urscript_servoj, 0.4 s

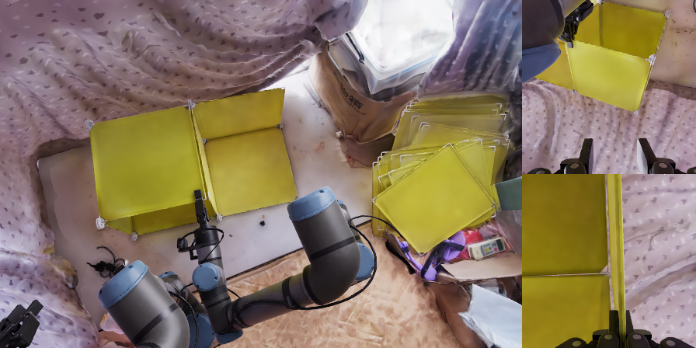R joints 0 -107 -111 -144 11 93, 397 113 371, 99 -17 2, -2 -3 100, 4. L joints 20 -87 -38 -184 63 300, 196 476 798, 60 -37 -71, 15 92 -36, 41. Camera 69 29 1606, 24 -10 -96, -39 -92 0
servoj([-0.0014, -1.8687, -1.9307, -2.5095, 0.1917, 1.6282]) # right
rq_move(242) # right
servoj([0.3431, -1.5176, -0.6650, -3.2200, 1.1005, 5.2420]) # left
rq_move(137) # left

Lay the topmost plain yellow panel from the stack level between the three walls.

servoj([0.0029, -1.8583, -1.9406, -2.4751, 0.1961, 1.6021]) # right
rq_move(186) # right
rq_move(138) # left
